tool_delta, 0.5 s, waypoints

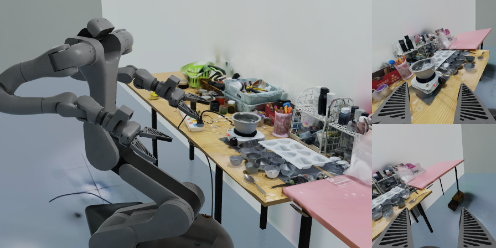R -88 637 1473, 88 38 -30, -41 25 -88, 119. L 75 641 1950, 87 37 -34, -44 26 -86, 119. Camera 799, 0 34 94, 100 0 0

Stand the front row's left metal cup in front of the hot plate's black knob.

R494458528511492488489 L500500500500500500499
